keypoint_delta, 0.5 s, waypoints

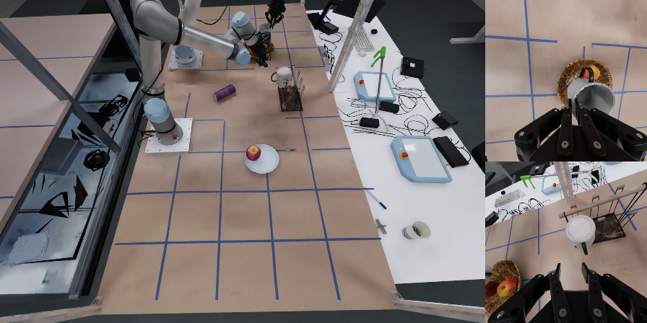R 119 798 1166, 48 86 15, -13 25 -96, 48. L 179 801 1567, -16 99 -2, -99 -16 -4, 10. Camera 993, -3 86 51, 100 3 0

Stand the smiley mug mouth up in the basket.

R530519495480530441498486445 L501503500509501504489498503
